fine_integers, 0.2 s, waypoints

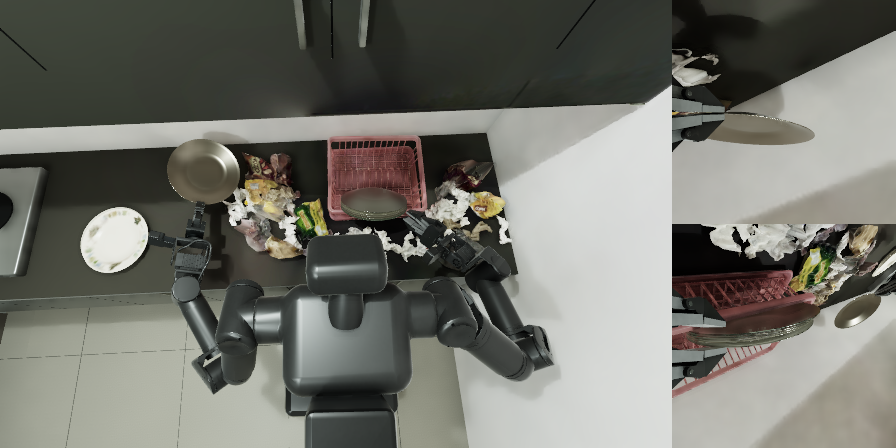R 334 -241 157, 71 68 -18, 50 -31 81, 22. L 391 475 165, 97 3 -24, 23 -41 88, 3. Camera -28 18 1238, 30 -1 -95, -3 -100 0
33385,-24076,15699,15010,17627,19292,2243,39052,47455,16508,17287,11394,13732,255

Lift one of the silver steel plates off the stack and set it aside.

33392,-24078,15701,15015,17637,19283,2178,39626,53821,13285,16071,13741,12610,0
